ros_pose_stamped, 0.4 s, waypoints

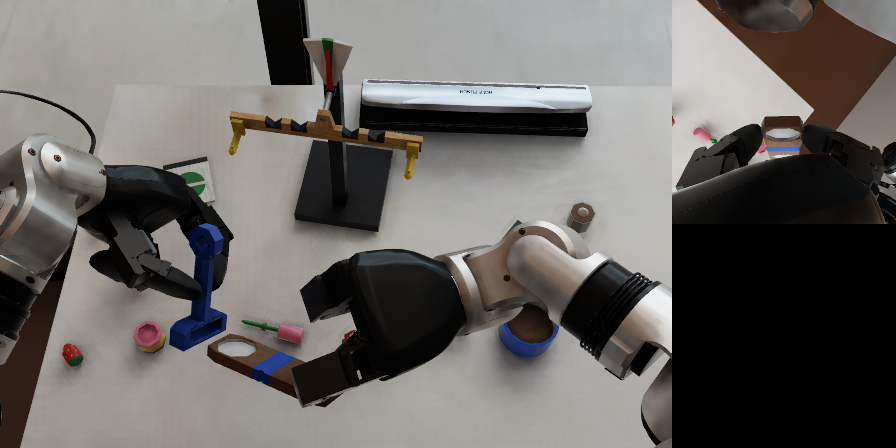R 188 7 146, -19 66 -73, -58 52 63, 34, tips -14 57 126, -14 98 124, -48 37 56. L 267 102 141, -76 -61 -22, 59 -51 -63, 14, tips 20 75 120, 24 96 125, 51 43 48. Camera -3 -26 708, 50 2 -87, -2 -100 -4
right_pose: {position: {x: 0.1878, y: 0.0068, z: 0.1463}, orientation: {x: -0.322, y: 0.872, z: 0.368, w: 0.025}}
right_gripper: {position: 0.0338}
right_thumb: {thumb_x: -0.0137, thumb_y: 0.0565, thumb_z: 0.1261}
right_index: {index_x: -0.0143, index_y: 0.0982, index_z: 0.1235}
right_middle: {middle_x: -0.0480, middle_y: 0.0366, middle_z: 0.0561}
left_pose: {position: {x: 0.2669, y: 0.1021, z: 0.1410}, orientation: {x: -0.603, y: -0.495, z: 0.626, w: 0.008}}
left_gripper: {position: 0.0138}
left_thumb: {thumb_x: 0.0200, thumb_y: 0.0752, thumb_z: 0.1199}
left_index: {index_x: 0.0236, index_y: 0.0957, index_z: 0.1249}
left_middle: {middle_x: 0.0508, middle_y: 0.0425, middle_z: 0.0476}

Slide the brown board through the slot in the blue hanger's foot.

right_pose: {position: {x: 0.1920, y: 0.0083, z: 0.1513}, orientation: {x: -0.318, y: 0.871, z: 0.373, w: 0.034}}
right_gripper: {position: 0.0187}
right_index: {index_x: -0.0144, index_y: 0.0985, index_z: 0.1236}
left_pose: {position: {x: 0.2669, y: 0.1023, z: 0.1409}, orientation: {x: -0.602, y: -0.495, z: 0.626, w: 0.008}}
left_gripper: {position: 0.0000}
left_index: {index_x: 0.0237, index_y: 0.0959, index_z: 0.1250}
